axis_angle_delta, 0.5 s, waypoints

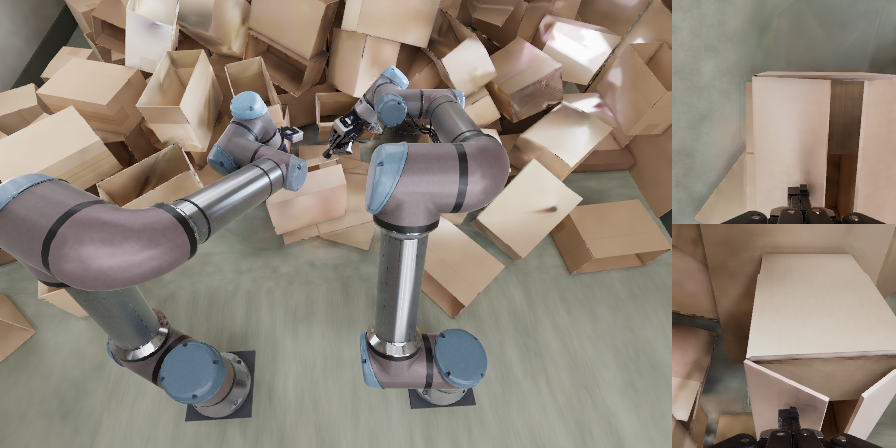R 639 -22 270, -18 65 -74, -97 -26 1, 0. L 542 96 269, 5 -20 -98, 97 26 0, 0. Camera -133 -23 1119, 52 -1 -86, -5 -100 -1

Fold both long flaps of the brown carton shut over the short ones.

right position: -1.0 -0.3 -1.1; rotation: -0.23 -0.97 0.01 0.4; gripper: 0.0
left position: 1.0 0.2 -1.2; gripper: 0.0
